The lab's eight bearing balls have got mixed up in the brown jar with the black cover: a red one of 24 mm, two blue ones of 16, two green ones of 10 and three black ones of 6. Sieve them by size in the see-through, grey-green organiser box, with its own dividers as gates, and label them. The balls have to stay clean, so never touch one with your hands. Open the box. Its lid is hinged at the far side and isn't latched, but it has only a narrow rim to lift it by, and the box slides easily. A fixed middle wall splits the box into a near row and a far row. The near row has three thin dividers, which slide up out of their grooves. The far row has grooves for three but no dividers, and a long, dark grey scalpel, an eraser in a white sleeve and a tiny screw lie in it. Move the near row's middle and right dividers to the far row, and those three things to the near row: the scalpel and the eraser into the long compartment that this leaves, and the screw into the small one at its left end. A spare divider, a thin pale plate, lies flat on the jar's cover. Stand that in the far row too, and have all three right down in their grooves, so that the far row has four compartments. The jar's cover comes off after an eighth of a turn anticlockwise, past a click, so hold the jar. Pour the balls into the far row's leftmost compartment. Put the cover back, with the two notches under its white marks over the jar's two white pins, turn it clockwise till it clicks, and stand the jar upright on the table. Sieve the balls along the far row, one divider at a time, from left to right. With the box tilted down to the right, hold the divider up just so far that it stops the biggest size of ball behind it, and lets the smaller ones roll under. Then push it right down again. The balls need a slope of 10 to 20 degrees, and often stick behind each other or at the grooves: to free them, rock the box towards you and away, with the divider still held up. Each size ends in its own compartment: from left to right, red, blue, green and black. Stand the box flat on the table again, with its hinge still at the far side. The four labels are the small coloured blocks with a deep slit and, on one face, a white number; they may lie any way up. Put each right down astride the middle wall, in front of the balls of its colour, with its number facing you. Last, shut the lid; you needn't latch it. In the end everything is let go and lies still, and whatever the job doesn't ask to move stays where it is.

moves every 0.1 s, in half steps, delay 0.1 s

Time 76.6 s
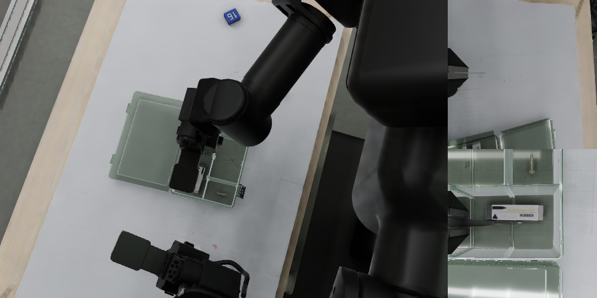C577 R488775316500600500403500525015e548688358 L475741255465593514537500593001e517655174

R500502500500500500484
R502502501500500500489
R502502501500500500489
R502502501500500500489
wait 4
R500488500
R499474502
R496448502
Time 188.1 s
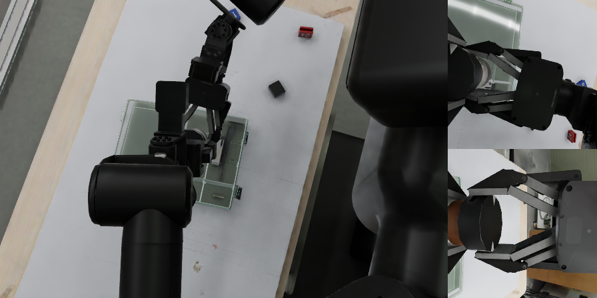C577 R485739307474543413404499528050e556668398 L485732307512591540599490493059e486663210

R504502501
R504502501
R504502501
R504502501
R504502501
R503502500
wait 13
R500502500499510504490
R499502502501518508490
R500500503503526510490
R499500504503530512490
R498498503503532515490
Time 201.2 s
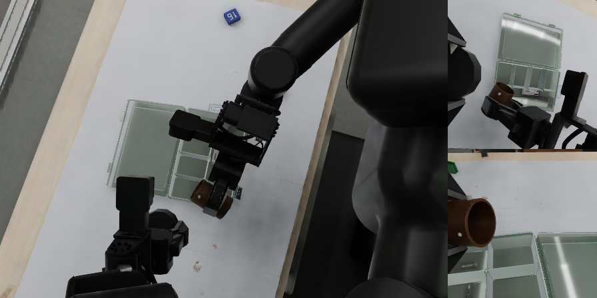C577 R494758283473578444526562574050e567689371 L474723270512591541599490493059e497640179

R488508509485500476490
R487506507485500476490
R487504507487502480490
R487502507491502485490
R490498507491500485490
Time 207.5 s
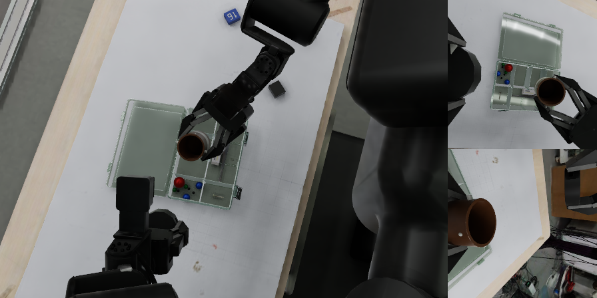C577 R485739307438555445427485567050e564668400 L474723270512591540599490493059e497640179

R500500500
hold
hold
L509500527
L517500556
L522498573
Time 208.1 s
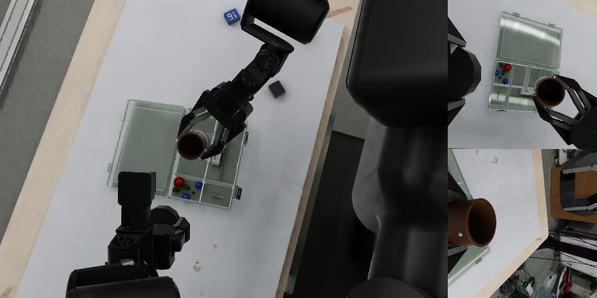C577 R485739308438555444427485566050e564668400 L475723273512591540599490493059e495641181

L513498545
L513500543
L515502557
L524500571
L514500544
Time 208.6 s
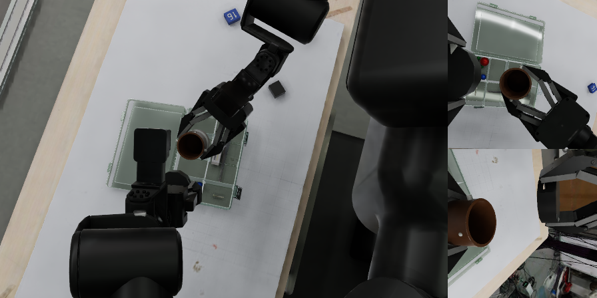C577 R485739308438555444427484566050e564668400 L480723288512591540599490493059e488649192

L512500537
L510502540
L513502545
L509502535
L509502527
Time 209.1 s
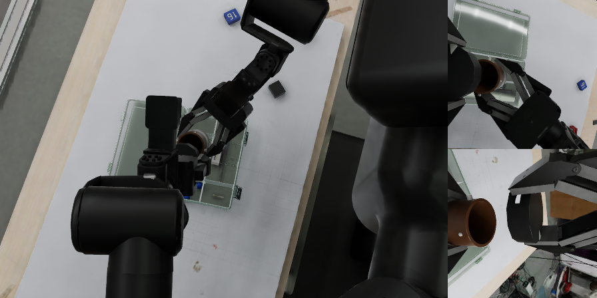C577 R485739308438555444427484566050e564668400 L483723299512591540599491492059e484655202

L507502520e487498523
L505508514e488494516
L498512506
L501514506
L501514508
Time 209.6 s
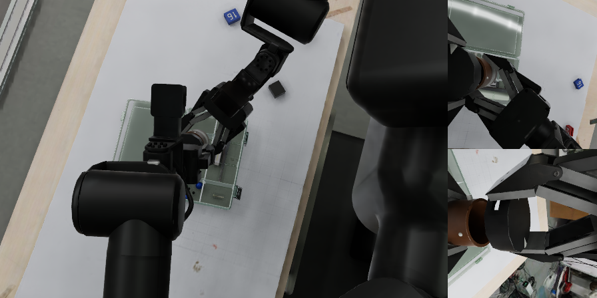C577 R485739308438555444427484566050e564668400 L485724303512591541599490492059e482656206

L504516508
L504512505
L503506500
Le495494504
Le495494504
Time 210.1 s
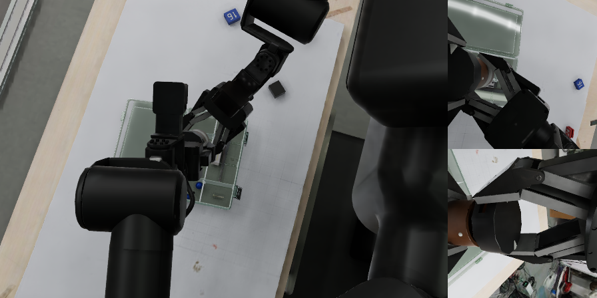C577 R485739308438555444427484566050e564668400 L485726305512591541599490492059e482657208

L495502496
L494502498
L496502499
hold
hold
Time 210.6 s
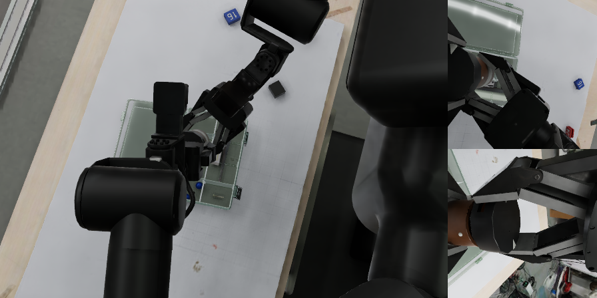C577 R485739308438555444427484566050e564668400 L485726304512591541599490492059e482656208

hold
L499508502
L499514504
L504514505
L506514505
L506512505
L508514503
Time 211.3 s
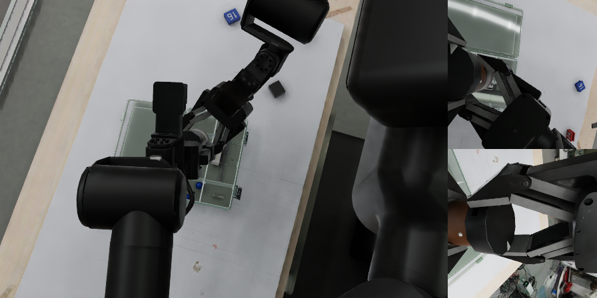C577 R485739308438555445427484566050e564668400 L484729306511591541599491493059e482657209

R498496496 L508516503
R498494493 L508516503
R499490492 L506518502
R497486490 L506518502
R495484486 L506514499
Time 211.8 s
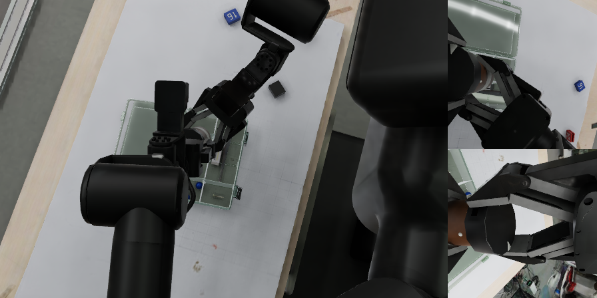C577 R485741310438557446427484567050e564668401 L485731307512590541599491492059e482658210

R495482484 L505512496
R495480484 L505510496
R495480484 L505510496
R495480484 L505510496
R495480484 L505510496
R495480484 L505510496
R495482484 L505510496
R495482484 L505510496
R494482485 L505510496
R494482485 L504510495
R495482484 L504510495
R495482484 L505510496
R494482485 L504510495
R494482485 L504510495
R495482484 L504510495
R495482484 L504510495
R494482485 L504506495
R494482485 L503502492
R494482485 L502498491
R495484486 L502496491
R493486490 L500494493
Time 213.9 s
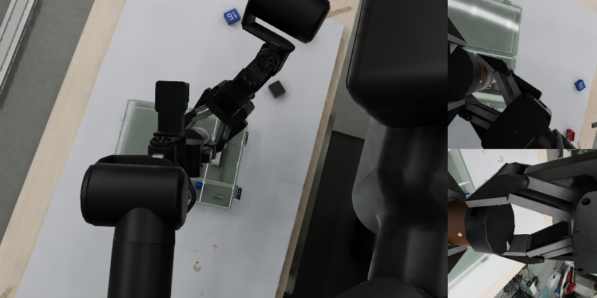C577 R486741309438557445427484566050e564668401 L485730307512590541599490492059e482658210

R495490494 L500494493
R495492496 L501496496
R497496498
R496498499
hold
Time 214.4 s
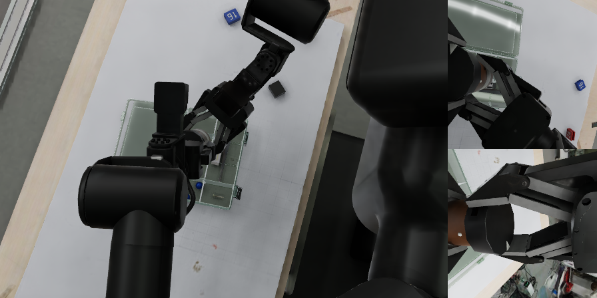C577 R485740308438555444427485566050e564668401 L485729306512591541599490493059e482657209

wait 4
L503502500
L503502500
L503504500
L503504500
L503504500
L506502499
L507502500
L507502500
L510502500
L510502500
L512504501
L510504500
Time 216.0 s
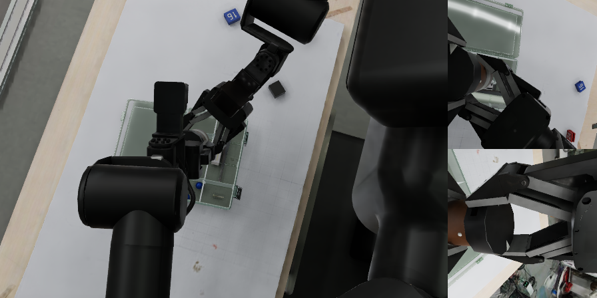C577 R485739308438555444427484566050e564668400 L485729305511591541599491493059e482657209

L510504500
L510504500
L510504500
L510504500
L510504500
L510504500
L510504500
L510504500
L510504500
L510504500
L508502499
L507500498
L507496498
L504496498
L504498498
R508516509
R508514509
R507512508
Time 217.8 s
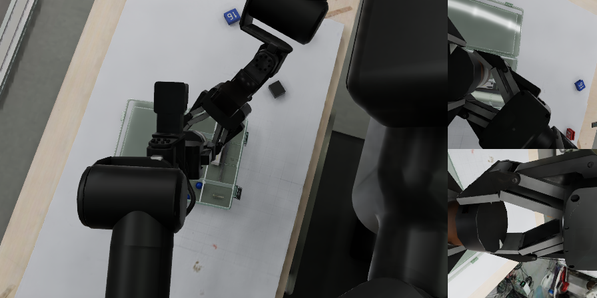C577 R484737307437553443427484566050e563668400 L485728305512591541599491493059e482657209

R507512508
R507512508
R507512508
R504510508
R504508505
R502506504
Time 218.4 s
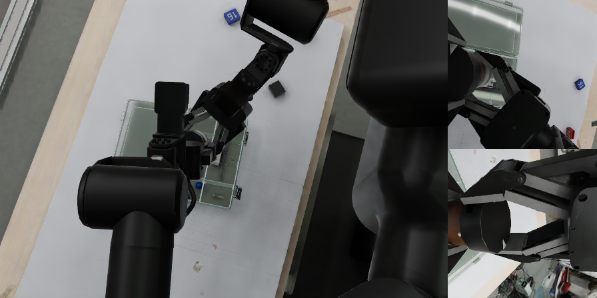C577 R484738307438554444427484566050e563668400 L485728305512591541599490492059e482657209

R502506504
R502504504
R502504504
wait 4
L498498499
L497496500
hold
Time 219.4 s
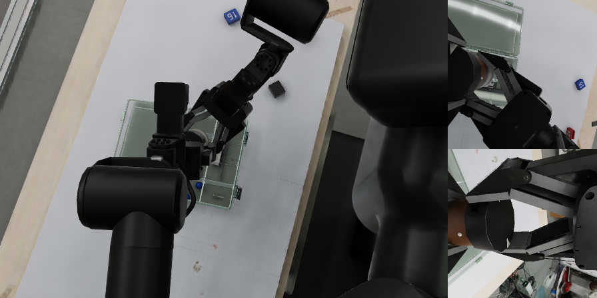C577 R485739308438555444427484566050e564668401 L485728305512591540599490493059e482657208

L498498503
L499500504
L499502504
L501504506
L502506504
L502506504
L502504504e494494508
L502502504e494494508
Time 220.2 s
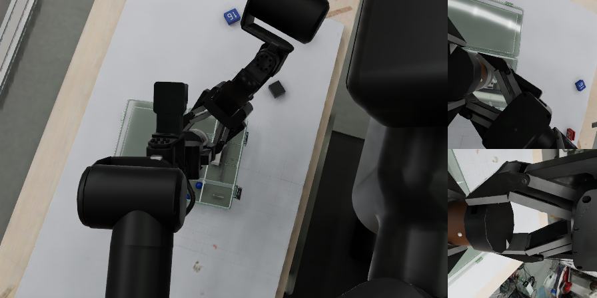C577 R485739308438555444427484566050e564668401 L485729305512591540599490493059e482657209

hold
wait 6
L502502501
L502504501
L502506501
L500508503
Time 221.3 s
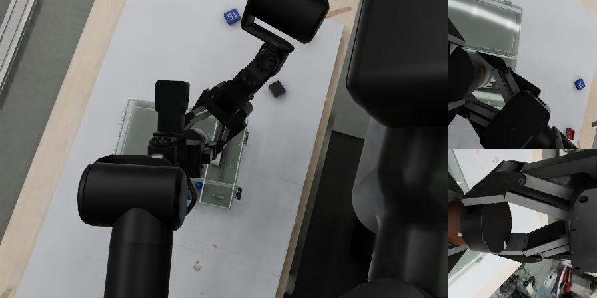C577 R485739308438555444427484566050e564668401 L485729306512591541599490492059e481656209

L502508501
L500506500
L500504500
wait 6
L500504500
L499506502
L499508502
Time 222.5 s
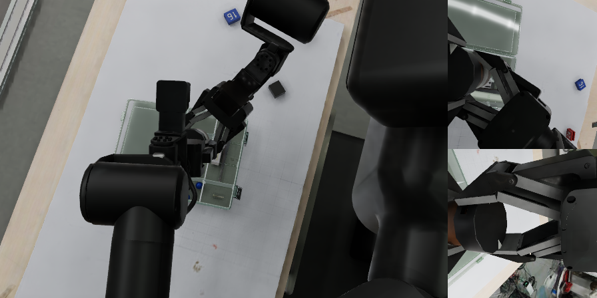C577 R485739308438555444427484566050e564668401 L486731307512591541599490492059e481657210

L502508501
L500506500
L500506500
L499506502
L499504502
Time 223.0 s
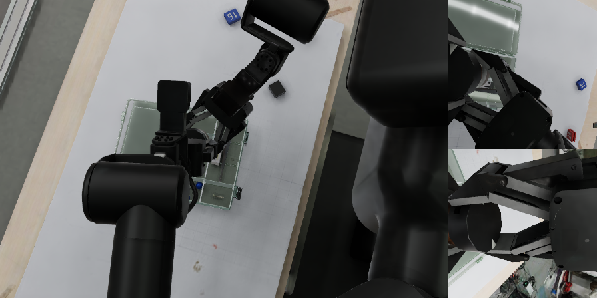C577 R485739308438555444427484566050e564668401 L486732307512591541599490492059e481658211

hold
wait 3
L500502500500510503490
L500502500501518508490
R500496497 L498502499503526512490
R500496497 L498500499505532514490
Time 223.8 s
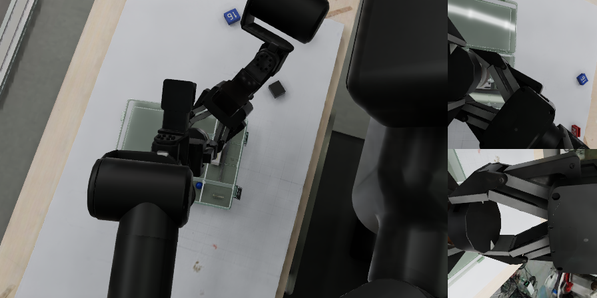C577 R485740309438555445427484566050e564668401 L486733308513591540598494483059e480656211

R499496494 L498500496503534515490
R501498496 L500498497503534515490
R501500496 L500498497503536515490
L500498497503536515490
L500498497503534515490
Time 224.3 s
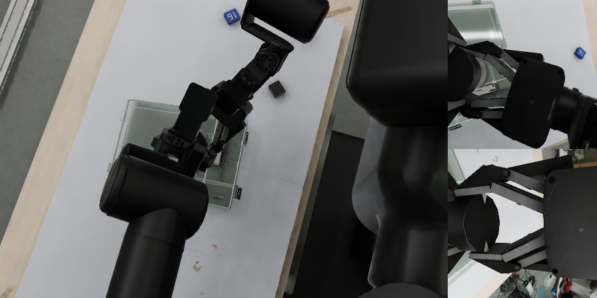C577 R485739308437555445427484567050e564668401 L486733308513591540588508453059e477649211

L500498497505534514490
L498498499503530512490
L498498499504526511490
L500498500503522510490
L498498499502518507490
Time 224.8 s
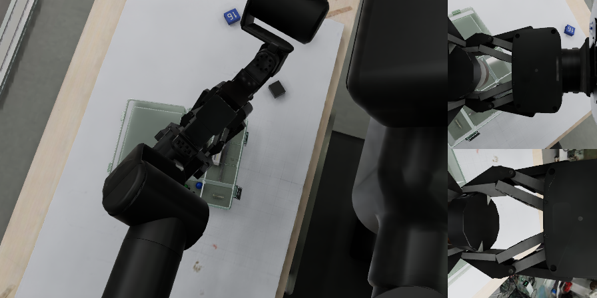C577 R485739308438555444427484566050e564668400 L486733308514591539570519431059e475644211

L499498502502514507490
L499498502501510506490
L499496502
L499496502
L498496503
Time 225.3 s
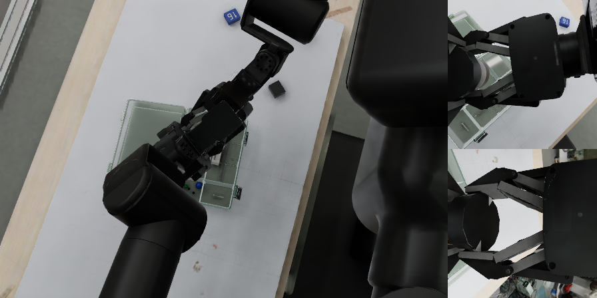C577 R485739308438555444427484566050e564668400 L486733307514591539563522425059e474642211

L498496503
L498496503
L499496502
L499496502
L499498502
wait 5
R502500501500500500526
R502500501500500500526
R500504503503500500521
R500508507504502498505
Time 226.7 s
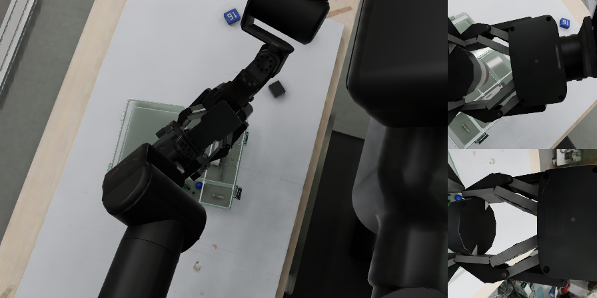C577 R485738307438554443427485566072e564668401 L485733308513591539563523425059e474642211

R500506507
R498506509
R497508510
R516492528
R534476544502504497500
R544472551504506495500
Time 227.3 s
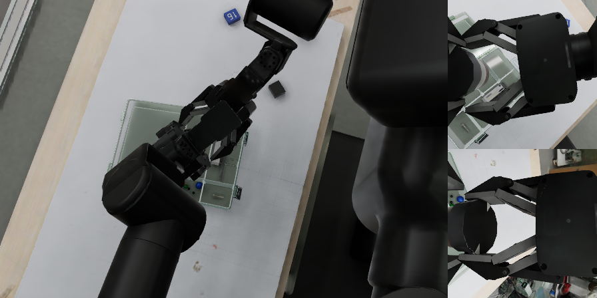C577 R487736309438554444427485566074e565666402 L485733308514591539563523425059e474642211

R527490534506512489500 L492498471
R513510520506518482500 L484496442498498499490
R503510512505518484500 L477500425497494500490
R500508510505510491500 L487500455
R497512508504512488500 L495512454493490500490
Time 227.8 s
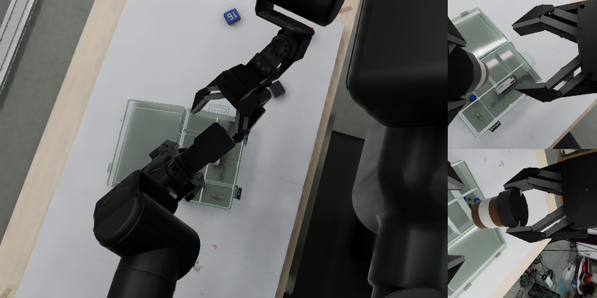C577 R492734314439563452433491574074e568662406 L483732298513591539564522426059e477639203

R495518509505520481500 L498520440487482500490
R494512505505518484500 L500522442486480499490
R494516505506518482500 L505526444486478499490
R492522504507522478500 L506532436483474499490
R491516505505516486500 L509526452487482497490
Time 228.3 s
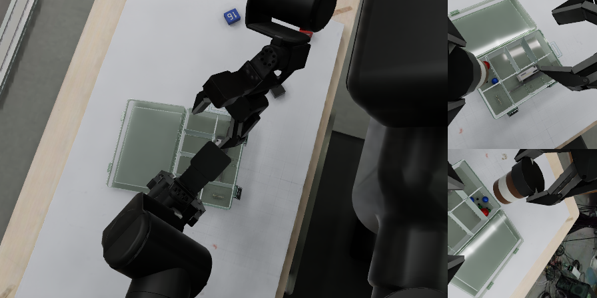C577 R492737314443574463445500584074e565666402 L481737284507595530575515436059e480639197

R492516507505516486500 L508524453488482499490
R495526509507522478500 L504530440483474499490
R494518505505516484500 L507524455486482499490
R492518507505516484500 L506522456487482500490
R495524509507522478500 L505530441484476501490
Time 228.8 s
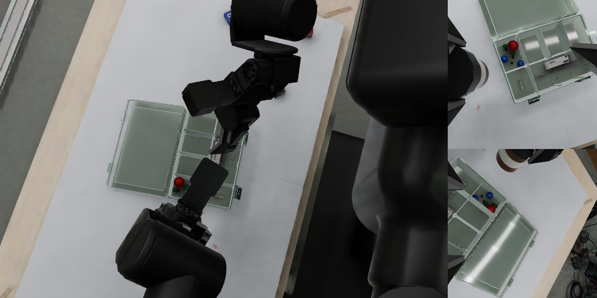C577 R490740314451583474459505591074e560671397 L483743272503598518586507449059e483642194

R492518507507516485500 L505524454488482499490
R492518507505516484500 L505524454487480497490
R497522508507522478500 L501530440483474499490
R494518508507516485500e492520471 L504524452487482500490
R495520506505516484500 L502534468492488501490
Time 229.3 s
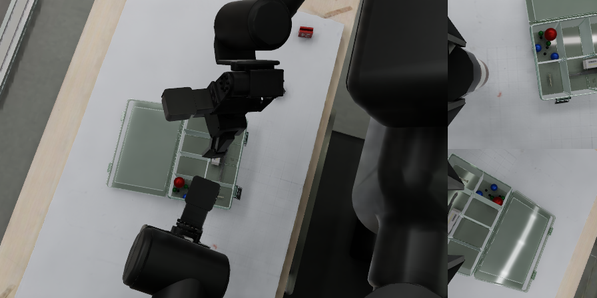C577 R489744314462591484476507597074e555676389 L484749259501600506594501466059e485646193

R497522508504522478500 L501544473493490500490
R496518505505516484500 L505538476494492498490
R495518506505516484500 L505532491
R496518505505518481500 L501532498
R492516507505516484500 L501530498
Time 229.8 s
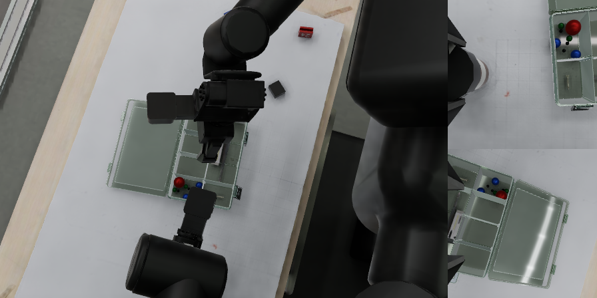C577 R489748313475597491493507600074e551680382 L484758255501600503596500472059e487650194

R494510508505510491500 L502518494
R495512509504514488500 L504514495
R497516508506518482500 L501516496
R495518506506516482500 L502516497
R494516505505516484500e470494487 L504510495
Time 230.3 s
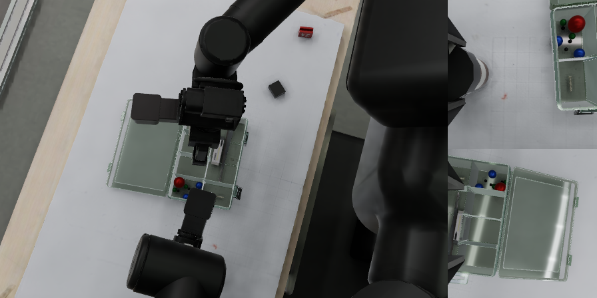C577 R488750313488599496507504600074e547681377 L484762255501600503596500472059e487652195

R494516508505518484500e467490490 L504506495
R495516509506516482500 L501504496
R500512507504508488500 L501504496
R498506506 L501502496
R500504507 L502502497
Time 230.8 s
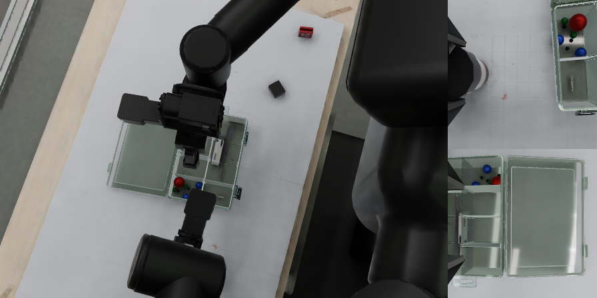C577 R487753313500600499520501598074e542681373 L484762255501600503596500472059e487652195

R500504507 L502502497
R501504508 L502502497
R502502507 L502502497
R502502507 L502502497
R502502507 L502502497
R502504507 L502502497
R501504508
R502504507
R501502506
